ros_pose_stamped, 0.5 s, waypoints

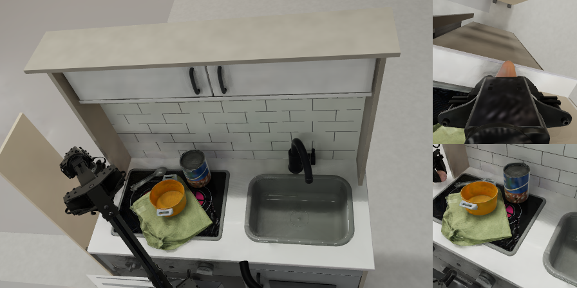R 303 260 86, 10 -9 -99, 97 25 7, 30. Camera -201 -239 927, 59 21 -78, 12 -98 -18
pose: {position: {x: 0.3030, y: 0.2604, z: 0.0862}, orientation: {x: 0.612, y: 0.788, z: -0.005, w: 0.065}}
gripper: {position: 0.0300}

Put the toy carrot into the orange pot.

pose: {position: {x: 0.3024, y: 0.2667, z: 0.1064}, orientation: {x: 0.614, y: 0.787, z: 0.010, w: 0.063}}
gripper: {position: 0.0215}
